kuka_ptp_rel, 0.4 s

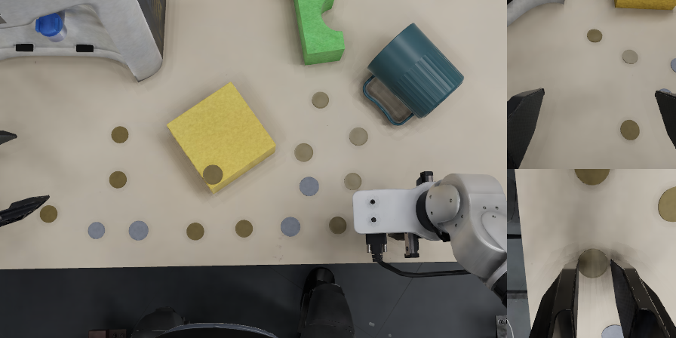R joints -51 -79 59 -16 17 25 57, 217 -184 12, -4 27 -96, 100 8 -2, 22. L joints -9 63 16 14 -23 16 -80, 255 267 78, 39 -66 -64, -82 -56 7, 85. Camera 138 -15 852, 16 1 -99, 5 -100 0

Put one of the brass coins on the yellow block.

R: PTP_REL {A1 -10.65, A2 5.04, A3 -0.55, A4 -6.37, A5 0.57, A6 13.71, A7 5.71}
R: GRIP(11.6)
